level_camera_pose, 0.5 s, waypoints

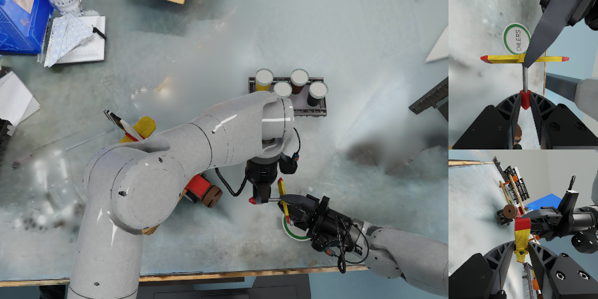R 154 899 192, -87 15 47, 8 -90 42, 24. L 84 892 196, 1 91 -42, 5 -42 -91, 20. Camera 1026, 0 94 34, 100 0 0
R538725298413515547508410542024 L521723299501591458505458409020

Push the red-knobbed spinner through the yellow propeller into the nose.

R538724298413519545502409542000 L522723299501591458504458409000
